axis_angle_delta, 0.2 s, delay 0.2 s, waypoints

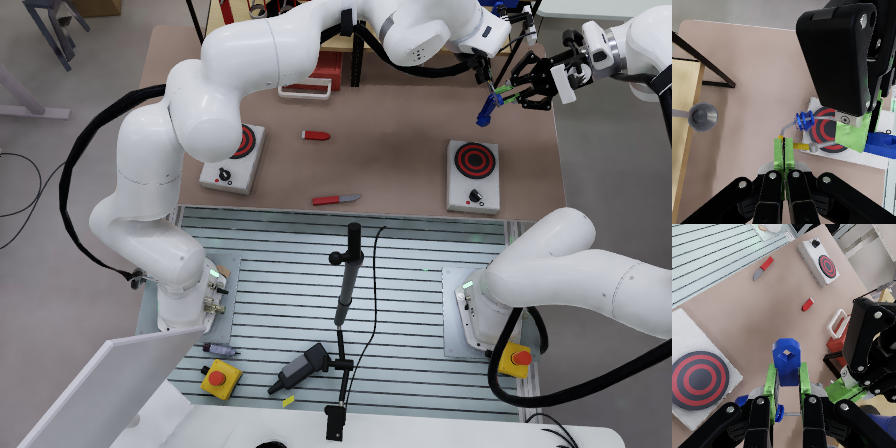R 347 -338 280, -13 84 -52, 59 49 64, 21. L 406 -305 282, 15 -52 -84, -98 -18 -7, 3. Camera -303 9 1130, 36 1 -93, 4 -100 1

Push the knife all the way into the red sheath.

right position: 0.6 0.2 0.2; rotation: -0.21 0.48 -0.85 7.7; gripper: 0.0
left position: -0.3 8.0 2.0; rotation: 0.96 0.15 0.24 0.2; gripper: 3.3
